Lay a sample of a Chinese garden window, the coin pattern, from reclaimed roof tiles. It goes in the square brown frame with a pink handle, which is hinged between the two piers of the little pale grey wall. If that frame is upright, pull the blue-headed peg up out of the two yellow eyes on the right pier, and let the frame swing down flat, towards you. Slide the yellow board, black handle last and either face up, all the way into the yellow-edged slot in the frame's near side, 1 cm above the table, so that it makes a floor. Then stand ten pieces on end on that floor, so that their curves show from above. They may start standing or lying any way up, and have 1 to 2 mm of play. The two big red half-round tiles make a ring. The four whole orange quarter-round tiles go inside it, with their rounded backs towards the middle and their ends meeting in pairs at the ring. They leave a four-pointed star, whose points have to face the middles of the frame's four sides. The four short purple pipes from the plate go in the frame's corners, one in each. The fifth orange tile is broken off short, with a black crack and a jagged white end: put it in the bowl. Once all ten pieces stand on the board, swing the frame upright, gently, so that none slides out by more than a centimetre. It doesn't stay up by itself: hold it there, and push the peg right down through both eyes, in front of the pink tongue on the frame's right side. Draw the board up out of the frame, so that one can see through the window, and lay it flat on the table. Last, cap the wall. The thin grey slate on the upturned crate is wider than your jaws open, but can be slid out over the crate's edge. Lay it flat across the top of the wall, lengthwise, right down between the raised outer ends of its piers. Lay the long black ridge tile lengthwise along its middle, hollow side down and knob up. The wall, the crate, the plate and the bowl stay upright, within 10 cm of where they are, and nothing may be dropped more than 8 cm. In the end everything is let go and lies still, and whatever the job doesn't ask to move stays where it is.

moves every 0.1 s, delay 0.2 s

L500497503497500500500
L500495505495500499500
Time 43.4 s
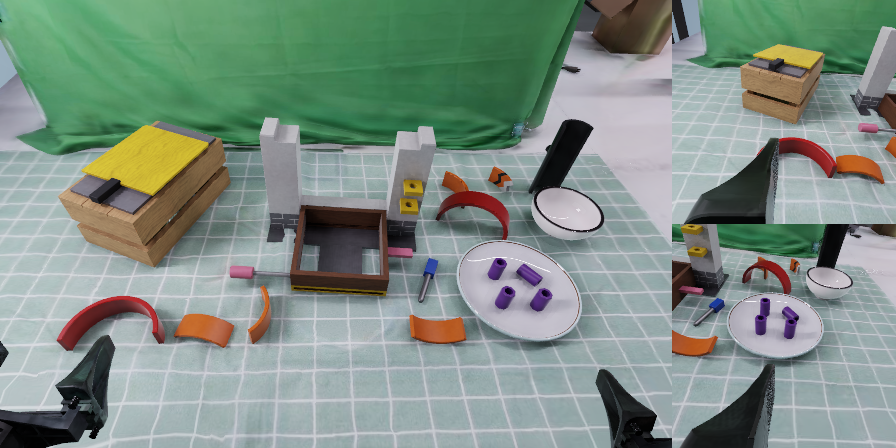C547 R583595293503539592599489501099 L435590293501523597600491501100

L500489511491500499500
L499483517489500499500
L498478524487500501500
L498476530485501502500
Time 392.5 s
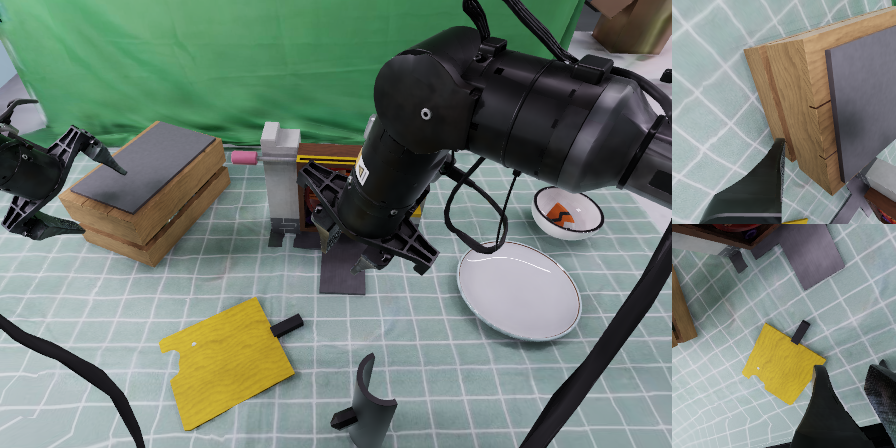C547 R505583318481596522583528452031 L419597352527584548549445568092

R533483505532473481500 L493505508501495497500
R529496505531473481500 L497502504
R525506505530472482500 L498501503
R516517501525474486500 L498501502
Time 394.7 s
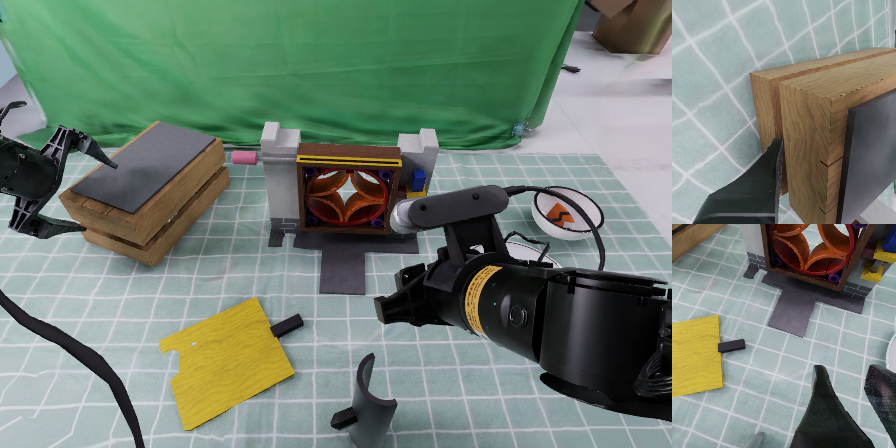C547 R522587314478572566595500531031 L414601357527582551537442573095

L500518499
L501516499
L500515499
L499512498
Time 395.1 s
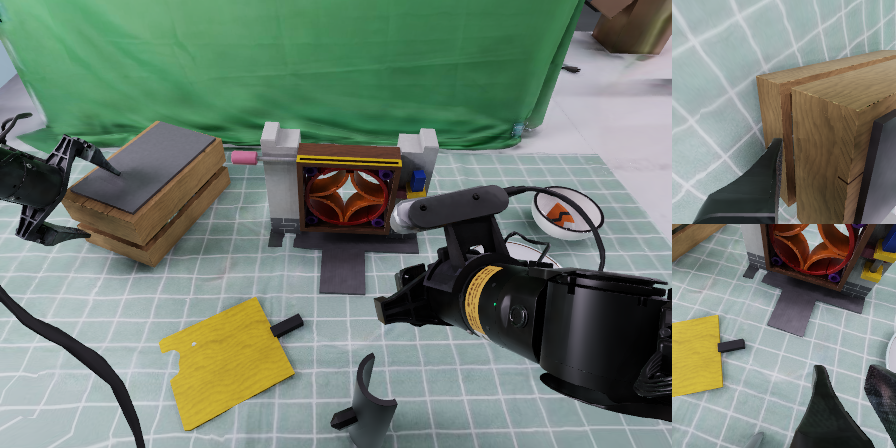C547 R522587314478572566595499531031 L414605358527581551536442573095

L498512495
L496512492
L493512489
L490511486
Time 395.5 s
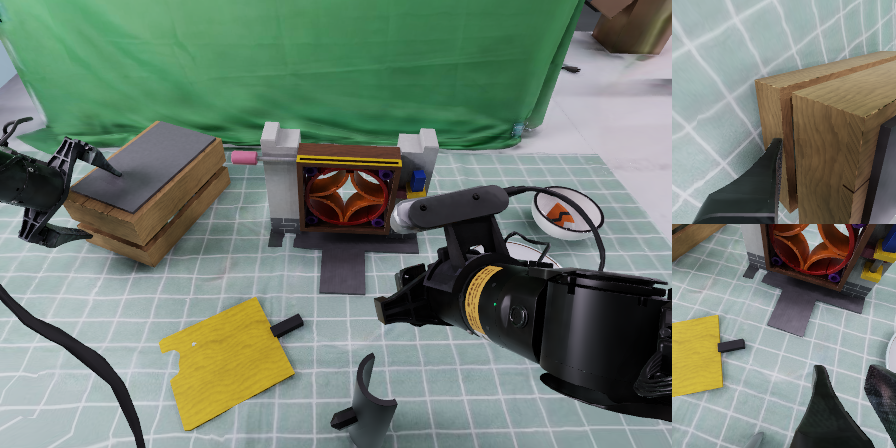C547 R522587314478572566595499531031 L414606358527580553536440572095

L487511483497500500500
L486511482497500500500
L487512481496501500500
L488511480496501500500
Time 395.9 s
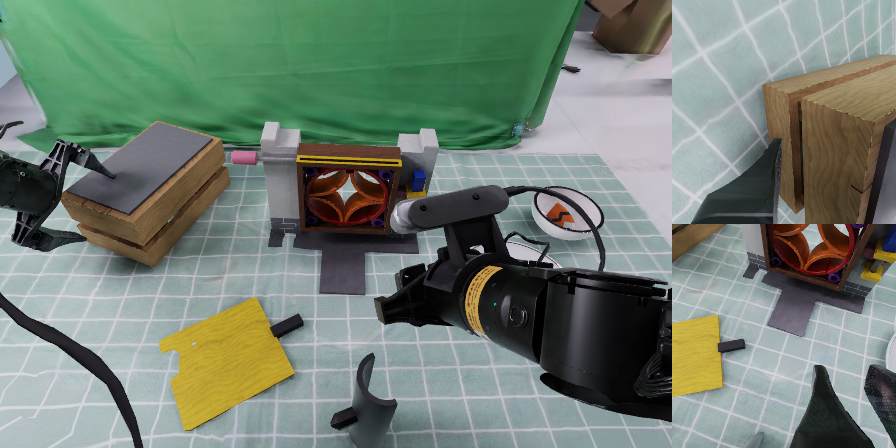C547 R522587314478572566595499531031 L411606357527580554536439571096

L489511480496502500500
L490511479496502500500
L490511479496502500500
L490511479496502500500
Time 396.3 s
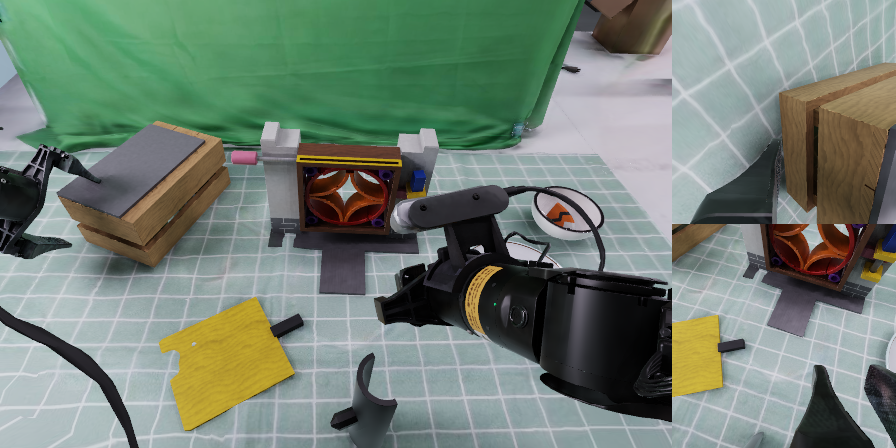C547 R522587314478572566595499531031 L407606354526579555535439571096

L491511480496502499500
L494510483496502499500
L495511483496502499500
L496510483496502500500
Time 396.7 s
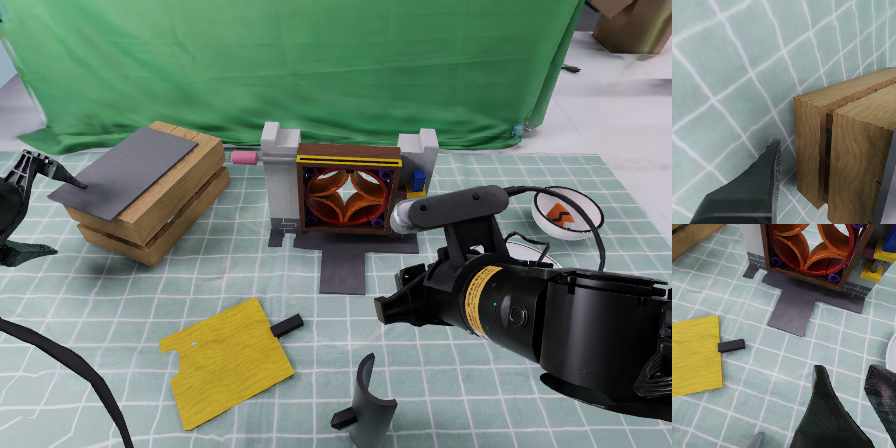C547 R522587314478572566595499531031 L403606351526579555535439571096

L495510483496502500500
L495511483496502500500
L495510483496503500500
L495510483496503499500
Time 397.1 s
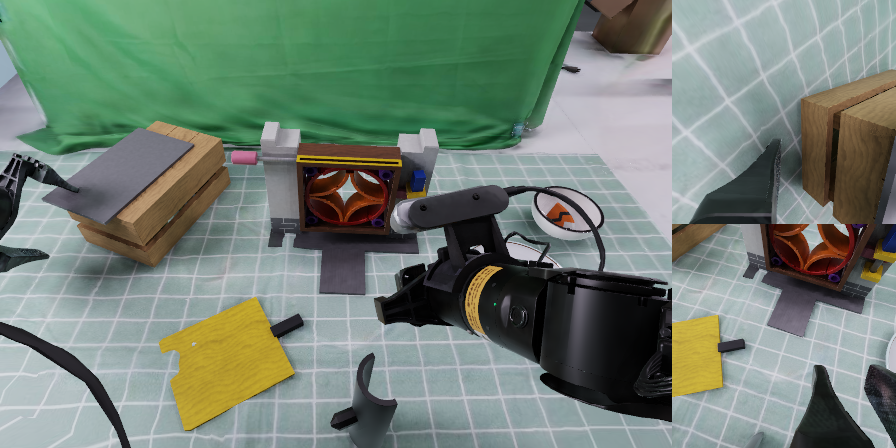C547 R522587314478572566595499531031 L401606349525579555535439571097

L497511485496503499500
L500510487496502500500
L502510489496502500500
L502510490496502500500
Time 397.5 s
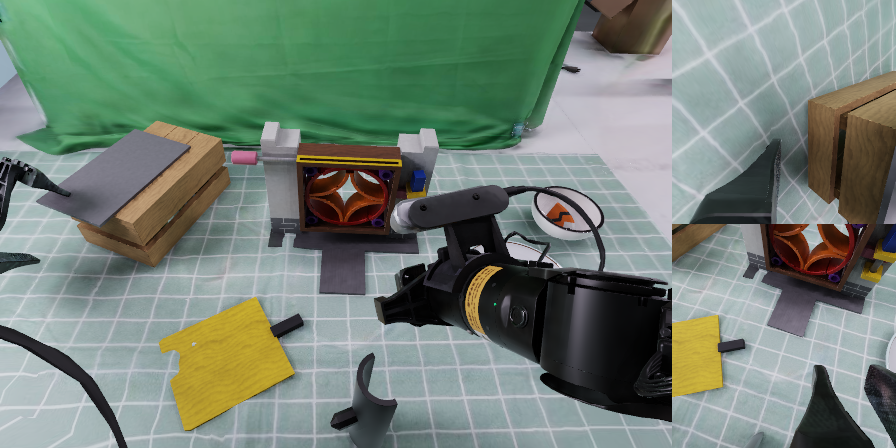C547 R522587314478572566595500531031 L399606347526579555535439571097

L503510490496503499500
L503510490496503499500
L502510491497502499500
L502509492497502500500
L502509492497502500500
L502509492497502500500
L502509493497502500500
L502509493497502500500
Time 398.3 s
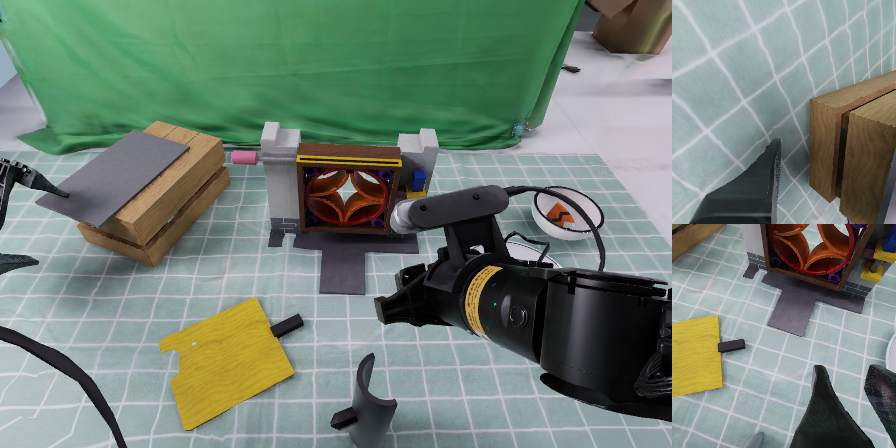C547 R522587314478572566595500531031 L399606346526580555535439572097

L502509493497502500500
L500509491497502500500
L498509489497502500500
L497509488497502500500
L496509487497502499500
L497509489497502499500
L498509491497502500500
L500509493497502500500
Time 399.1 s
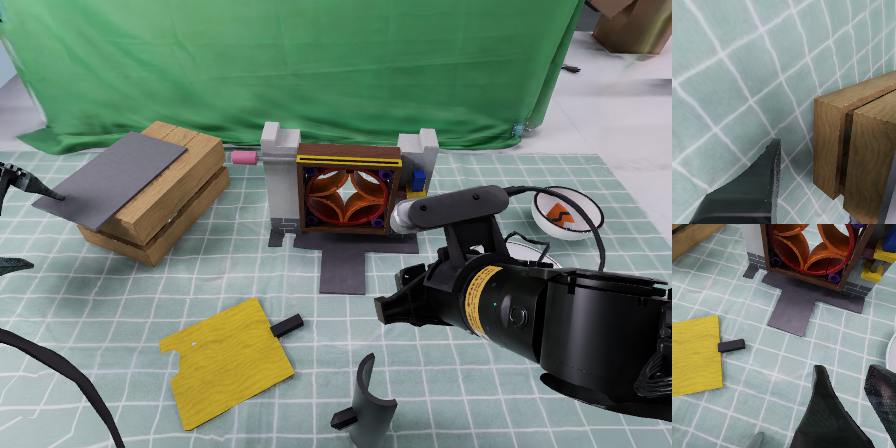C547 R522587314478572566595500531031 L398606344526580555535439571097

L500509493497502500500
L500509493497501500500
L500509494497501500500
L500508494497501500500
L500508494497501500500
R511499503499502499500 L500498497499501500500
R522499505498504497500 L500488500500500500500
R540499507496507495500 L500478501501500500500
R555501507494510494500 L500467503502499501500
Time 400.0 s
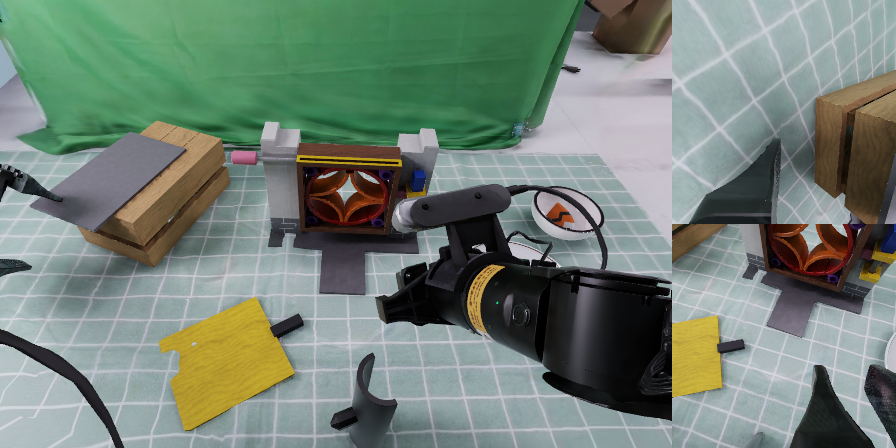C547 R523586315479572566595499531031 L398606344526580554535440572097

R568502501491511493500 L499449513509497505495
R574503495489511493500 L499434524516495509495
R573503485488510495500 L500421529522493511493
R570504478488508496500 L503413531525492512495
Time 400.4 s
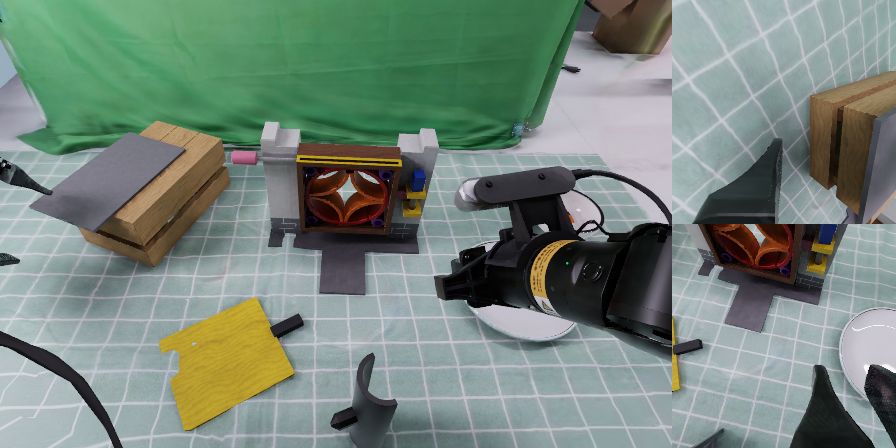C547 R541585318489576564598496521031 L397599343523580555535440572094

R560503471489505499500 L505408528527492511493
R552503467490503501500 L507404524528492509495
R537501468492501503500 L511402518528492507494
R525500470495499504500 L513401513529492505500
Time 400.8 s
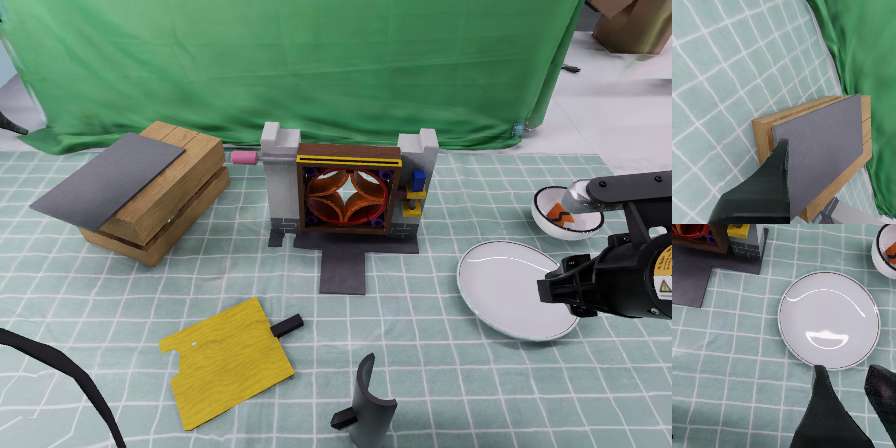C547 R562585313498582557599494512031 L397580350511571570540433562087

R513499477497498504500 L519401510531491501493
R507499483499497504500 L524402507533490498495
R502500491499498503500 L529410506535487489491
R499502495 L532420504536484482493
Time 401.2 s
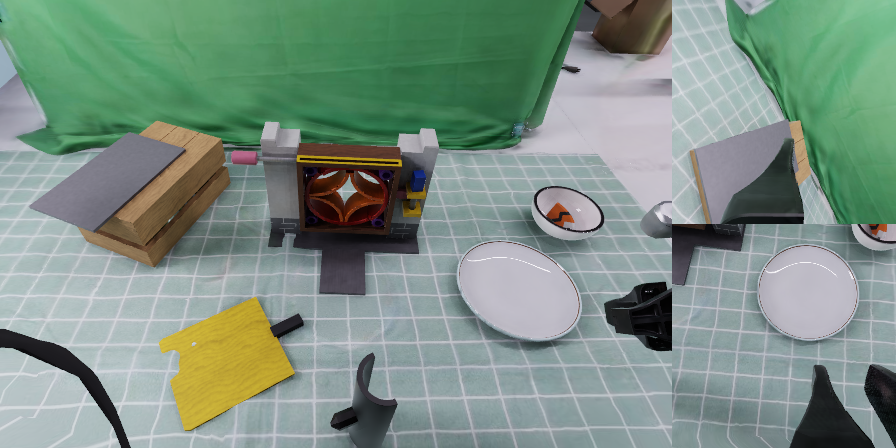C547 R574584304496585553599498510031 L399555354499551586541422547079

R497502497 L530441500534483474490
R498502498 L528457497532483469493
R498501498 L523476491529484466491
R498501498 L521488485528484464493
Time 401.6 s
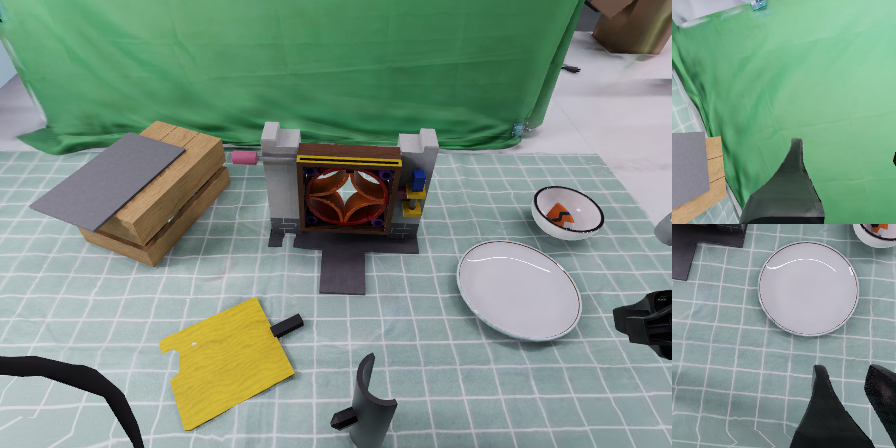C547 R575584302494584553599499512031 L409533357488520597525406523068

R498501499 L520509480524484465489
L520525478519484469492
L517543480510486477492
L514554483503488483495
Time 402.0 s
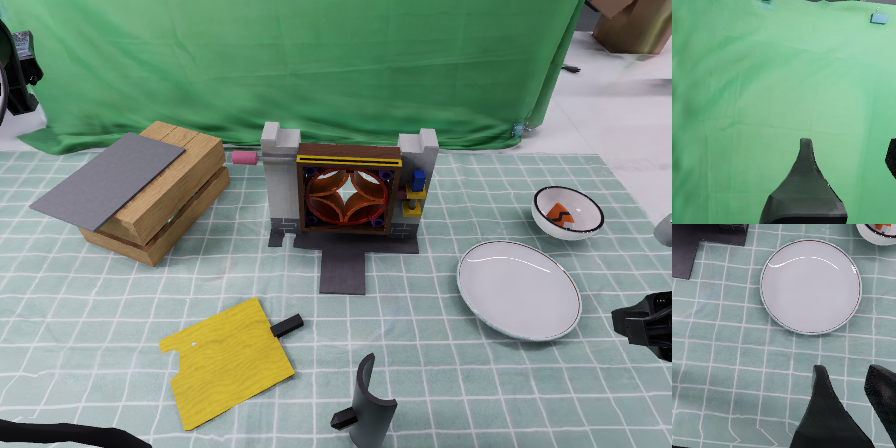C547 R574584302493585553599500512031 L417534354474502596488401498056

L513562487495491491494
L512566488490493495495
L511566484488494499493
L510566480487494501495
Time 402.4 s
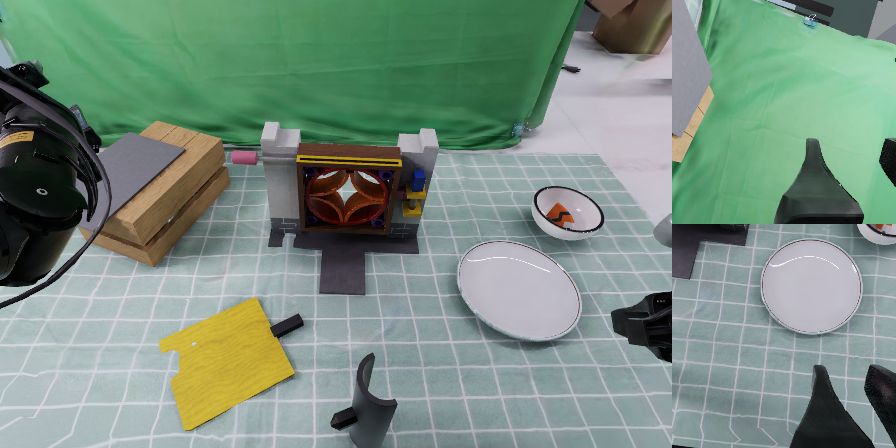C547 R574584302493585552599501512031 L423557348461507592471404495046

L505565474487494505492
L502564470486494507494
L493556475488494509494
L487549483490495510500
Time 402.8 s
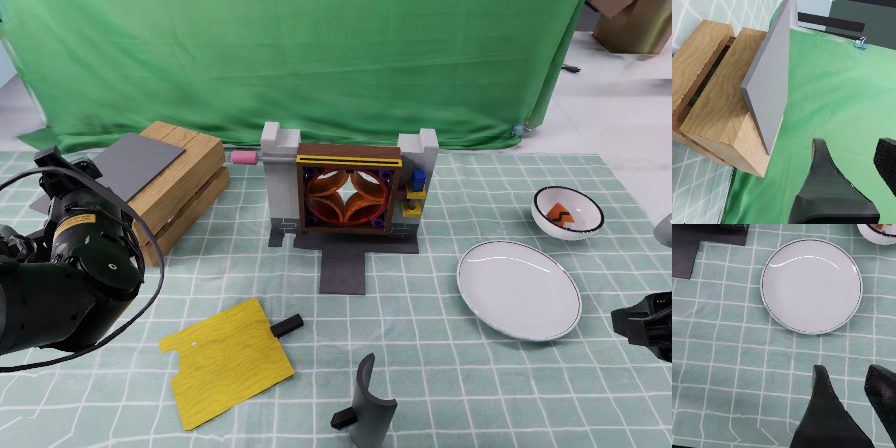C547 R574584302493585552599501512031 L426579342456521588474404510039

L485529499496496506500
L486512512501498503500
L492499514504499501500
L498492511505500500500
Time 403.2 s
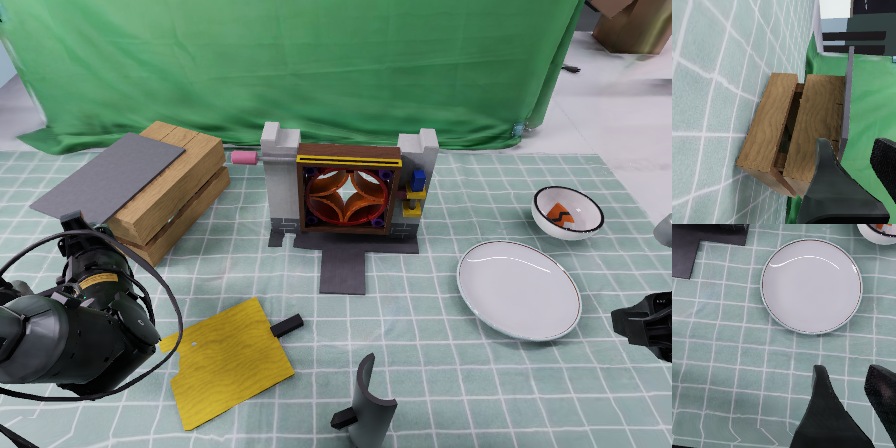C547 R574584302493585552599501512031 L423599335450531581484405526034

L502490508505500499500
L502489506505499499500
L502490506504499499500
L502490506504499499500
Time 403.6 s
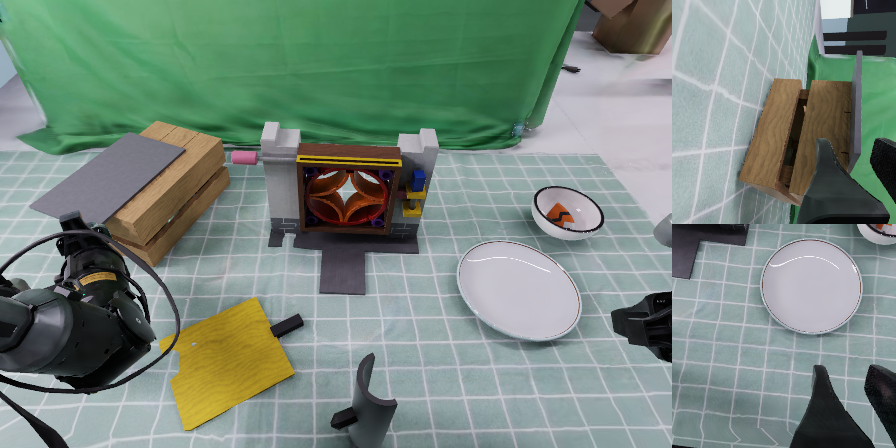C547 R574584302493585552599501512031 L420601337449530581485405527034

L501492504504499499500
L500494502
L499497500
hold
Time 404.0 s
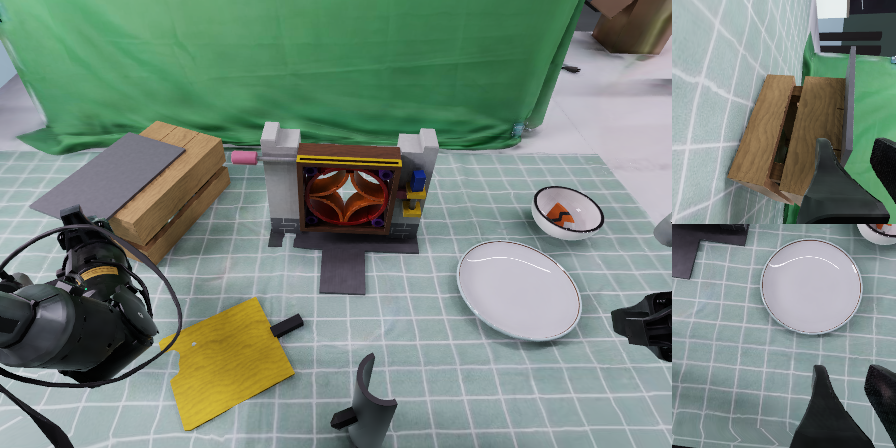C547 R574584302493585553599501512031 L421599338449529581485404524034

hold
hold
L498500506
L497500511
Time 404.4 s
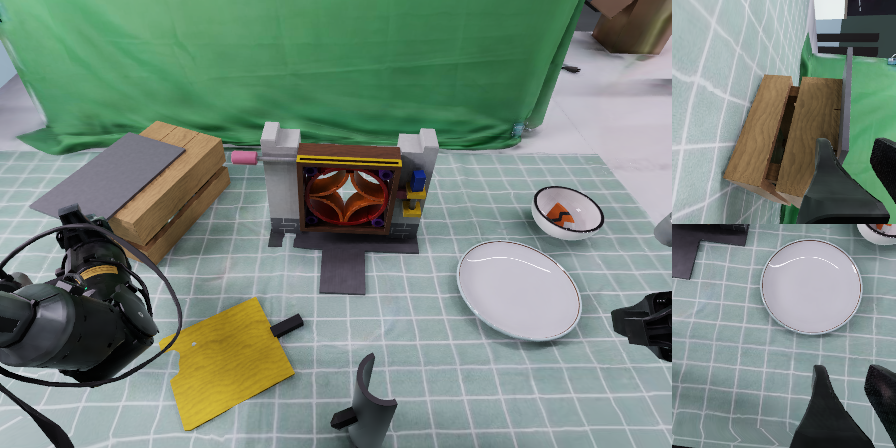C547 R574584302493585553599501512031 L421598338449528581484404523034

L497501512
L498505511
L499507510497502501500
L499508510497503501500
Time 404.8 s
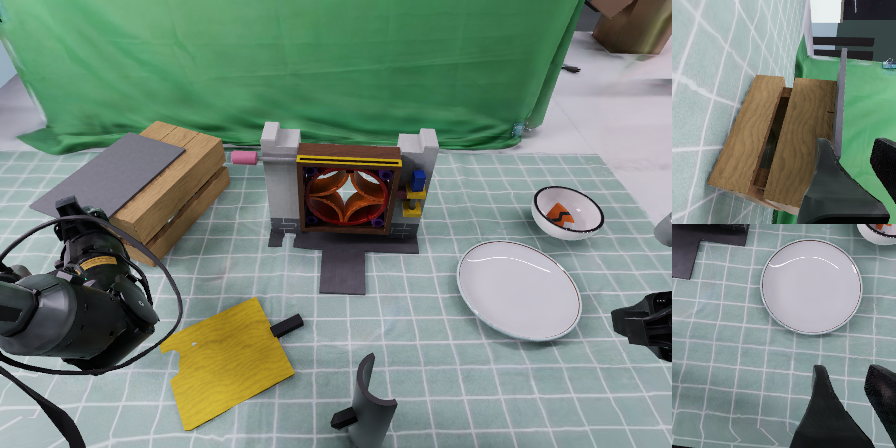C547 R574584302493585553599501512031 L419597340448526581483403520034

L499508509497503501500
L499508509497503501500
L500508509497502500500
L501508506497502499500
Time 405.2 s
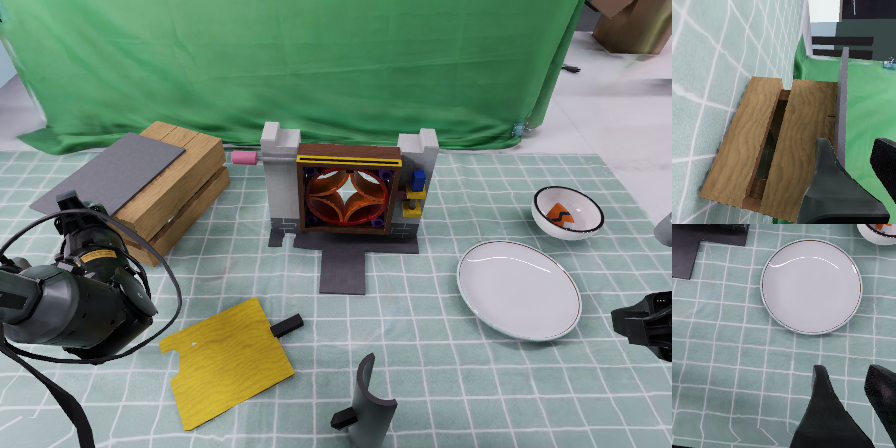C547 R574584302493585553599501512031 L418597343447525581485403520034

L502508504497502499500
L503507502497502500500
L503507502498502500500
L503507501498502500467
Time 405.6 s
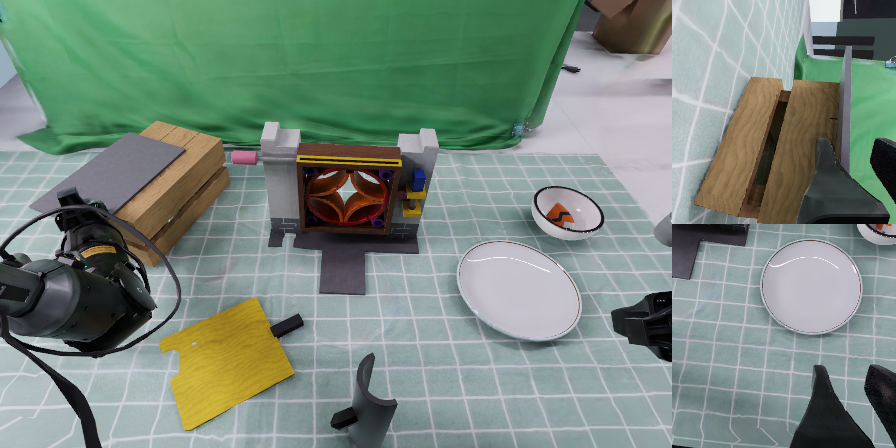C547 R574584302493585553599501512031 L417598345447526581485403520034

L503506501498502500467
L502504501498502500482
L502506500497502500492
L503510498495502500494
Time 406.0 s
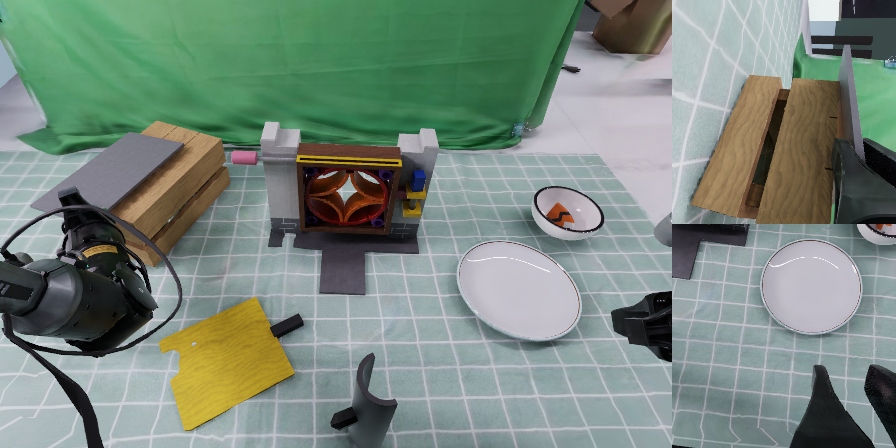C547 R574584302493585553599501512031 L417597345447524582485403518008

L503510498495502500494
L502509498495502500494
L502509498496501500494
L502509498496501500494
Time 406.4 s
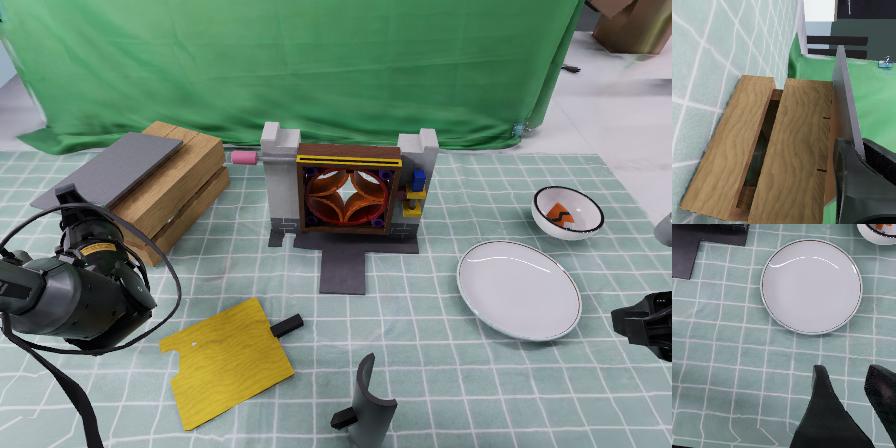C547 R574584302493585553599501512031 L417596346447523582485403517007

L502508498496501500494
L502508498496501501494
L502508498496501501494
L502507498497501500494
L501506499497501500494
L502506499497501500494
L502506499
L500493500498500500494
L498481500500499501494
L499474500
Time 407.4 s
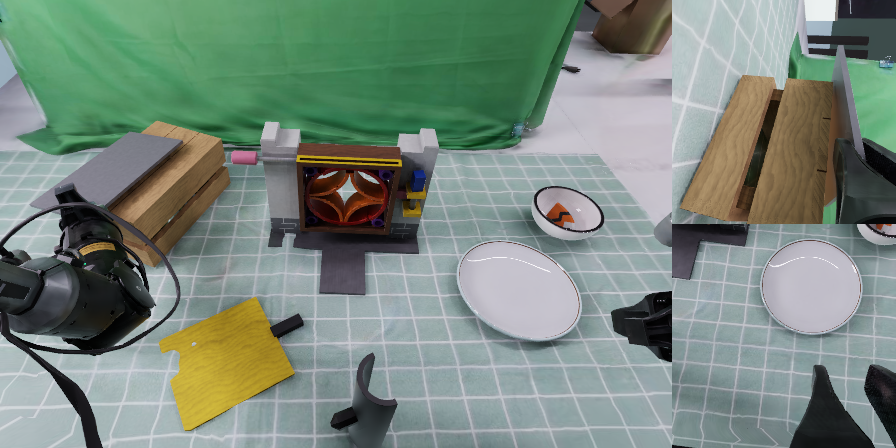C547 R574584302493585553599501512031 L417596346448523582485403518007

L499468500
L499463500503499500494
L499459501505498499494
L503455506509500499495
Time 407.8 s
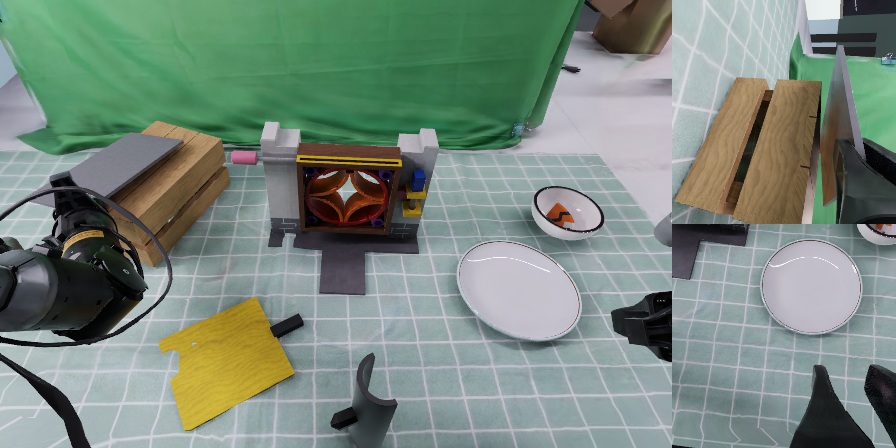C547 R574584302493585553599501512031 L417592345448528581486404524007

L506451511512502500495
L517448521518508501495
L526444530524513501495
L536441534527517500496
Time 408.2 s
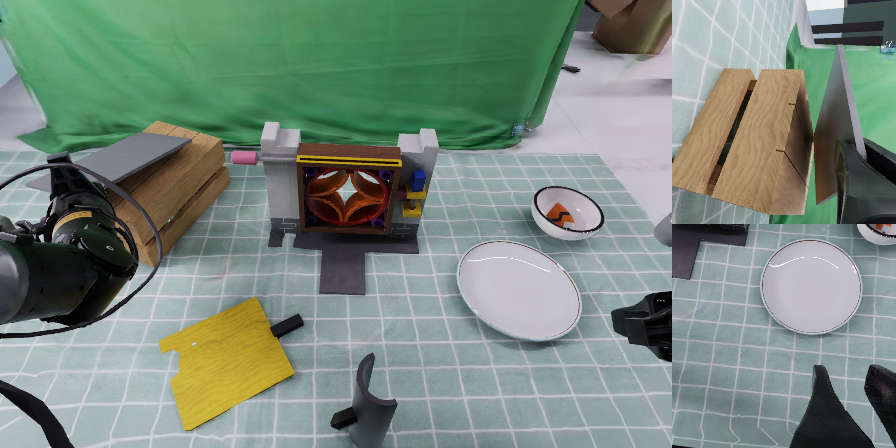C547 R574584302493585553599501512031 L419588346452531582487405528006

L541438535530519499496
L544434532531519496496
L546432528531520494496
L550434523530522493496
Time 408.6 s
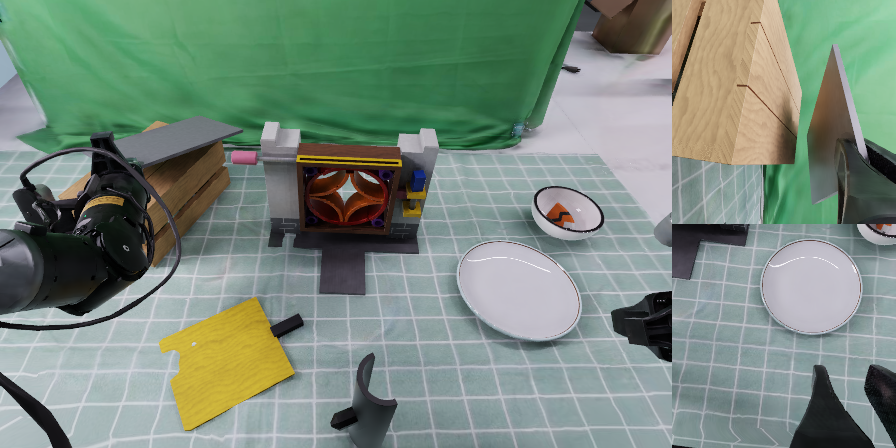C547 R574584302493585553599501512031 L434583357475522594497403522005

L553435519529524491496
L557438513527526490496
L559439509525527489496
L564443502522529488496
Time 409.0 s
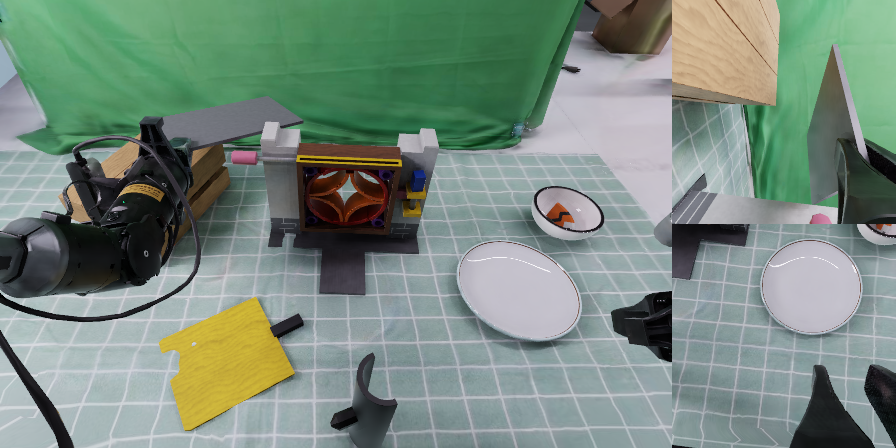C547 R574584302493585553599501512031 L450580364502513599501401513005

L574447496520534488496
L577452488517536489496
L578457482515537489496
L565459481513531488496
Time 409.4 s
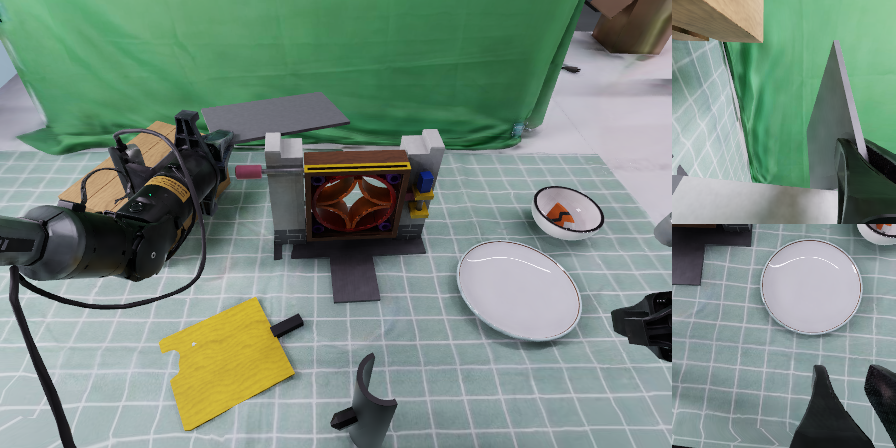C547 R574584302493585553599501512031 L466579366529509595500400510005

L559461480511528487496
L545457483511520486496
L533452487512515486496
L525449489513511486496
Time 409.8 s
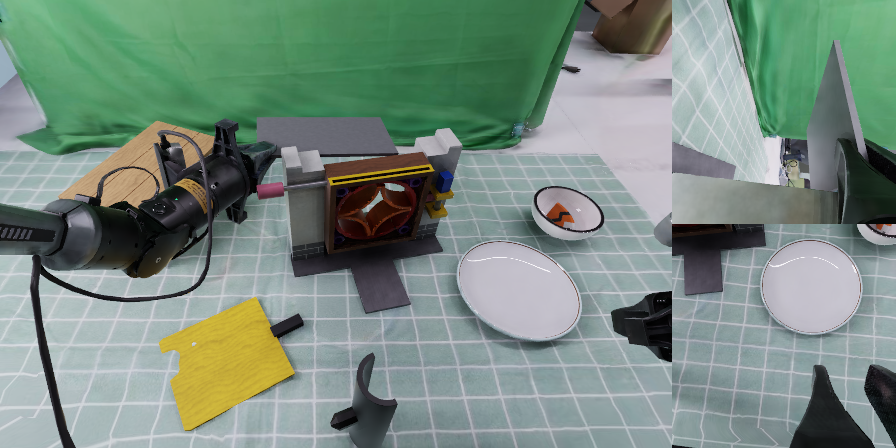C547 R574584302493585553599501512032 L480583364551512585503401512005

L521448490513509486496
L520448491513508485496
L519449491513508485496
L517451491513508486496
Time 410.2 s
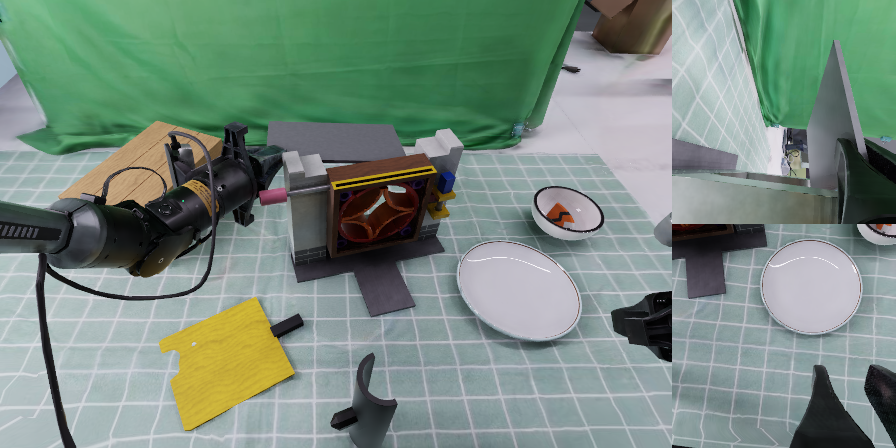C547 R574584302493585553599501512032 L482583363555512583504401512005

L513456492512506488496
L511458493512506488496
L510460493511505489496
L509466494510505491496
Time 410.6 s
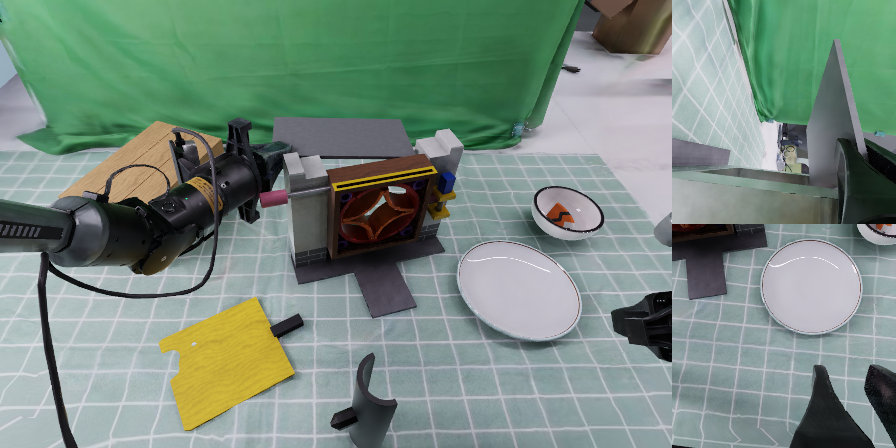C547 R574584302493585553599501512032 L484580363557509582501401511005

L507475496508503494496
L504483498506502495496
L502489499504501496496
L494498504
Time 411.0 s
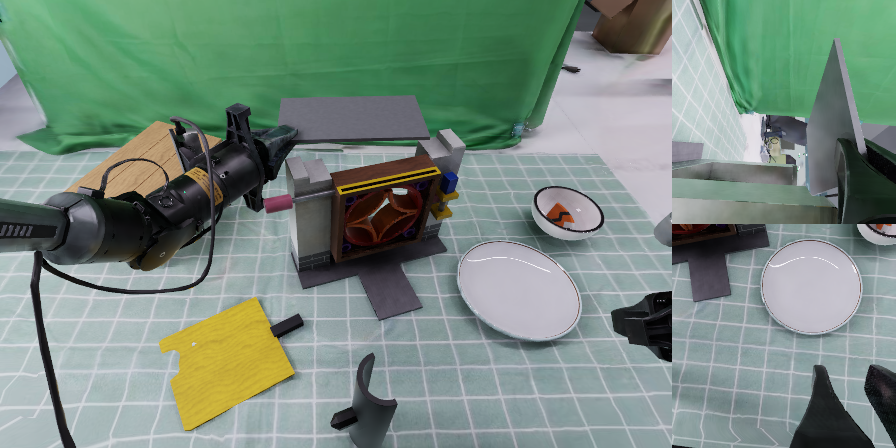C547 R574584302493585553599501512032 L488572361561499579495400503005

L489504507499496500496
L489506507498496500496
L491505506498497500496
L493505504
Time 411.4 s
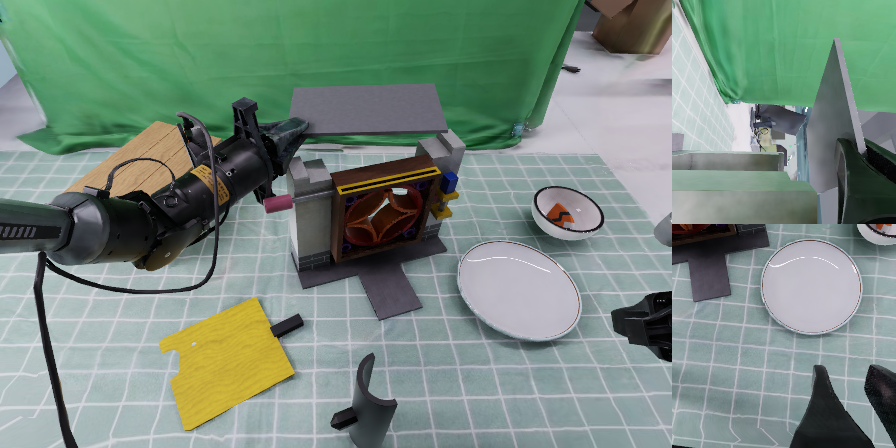C547 R574584302493585553599501512032 L490569359564495577492400499005

L496505503
L499505501
L500505501
L500504500
